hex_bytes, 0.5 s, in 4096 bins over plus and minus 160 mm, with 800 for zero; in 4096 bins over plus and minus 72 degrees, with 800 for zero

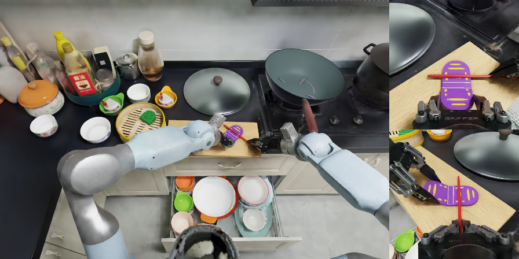R 236 856 542, -54 68 50, 68 0 73, 6. L 145 853 558, 44 77 47, 73 0 -68, 62. Camera 891, 0 82 58, 100 0 0

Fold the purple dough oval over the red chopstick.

7FB80B7FE7FC7FE800FFF81A7FB7F980178C7FA434
